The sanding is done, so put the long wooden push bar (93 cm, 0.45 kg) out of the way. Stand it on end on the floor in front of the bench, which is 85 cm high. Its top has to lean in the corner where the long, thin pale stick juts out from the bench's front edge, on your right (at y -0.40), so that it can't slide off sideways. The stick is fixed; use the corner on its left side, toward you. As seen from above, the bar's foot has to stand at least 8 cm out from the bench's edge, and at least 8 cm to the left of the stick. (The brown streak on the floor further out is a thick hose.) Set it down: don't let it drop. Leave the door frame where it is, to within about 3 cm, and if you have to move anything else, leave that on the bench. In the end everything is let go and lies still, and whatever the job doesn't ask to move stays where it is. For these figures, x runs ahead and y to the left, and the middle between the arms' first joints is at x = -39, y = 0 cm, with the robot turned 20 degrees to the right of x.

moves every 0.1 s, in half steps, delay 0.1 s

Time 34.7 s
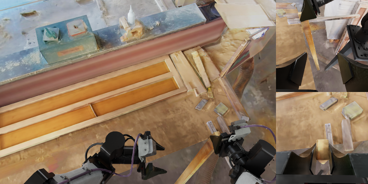C562 R571711315473541587596513524040 L519695286598517501503486401075

R494510492
R487518486494498502500
R487518486494498502500
R487516486494498502500
R481508471486496508500
R475498461480496515500
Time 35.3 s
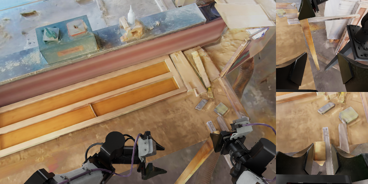C562 R571711315473541587596513524041 L519695286598517501503486401075

R477466455480494515500
R486434461488494512500
R494404461495492509500
R491396452498492510500
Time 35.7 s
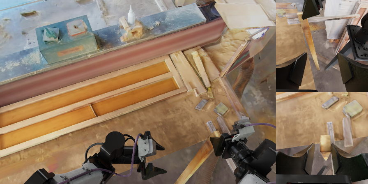C562 R570703310471545584596517523041 L519695286598517501503486401075

R501392456503496503500
R511388465509498496500
R505422476507498497500
R494456485
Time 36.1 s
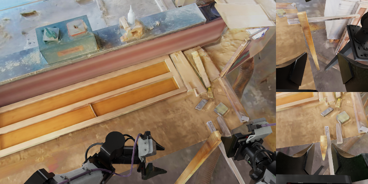C562 R576687306475542587597512522041 L519695286598517501503486401075

R482484488500494504500
R483488492500494504500
R487484495503494501500
R490482496503496501500
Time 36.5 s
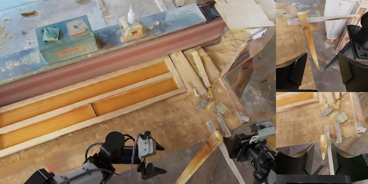C562 R574687304473543586596514523041 L519695286598517501503486401075

R493480499
R498482501
R500490500
R500498500
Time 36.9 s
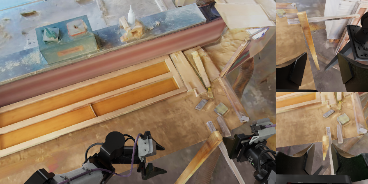C562 R573685304472542586596514524041 L519695286598517501503486401075

hold
hold
hold
hold
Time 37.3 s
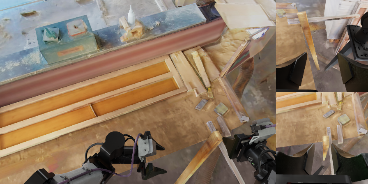C562 R573685304472542586596514525041 L519695286598517501503486401075

hold
hold
hold
hold
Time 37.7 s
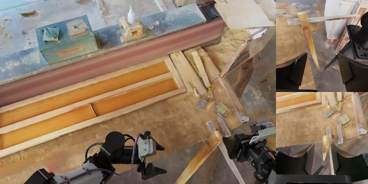C562 R573685304472542586596514525041 L519695286598517501503486401075

hold
hold
hold
hold
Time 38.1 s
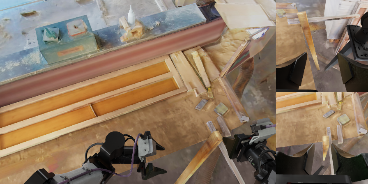C562 R573685304472542586596514525041 L519695286598517501503486401075

hold
hold
hold
hold
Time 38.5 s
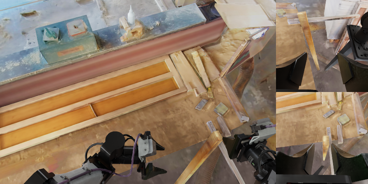C562 R573685304472542586596514525041 L519695286598517501503486401075

done
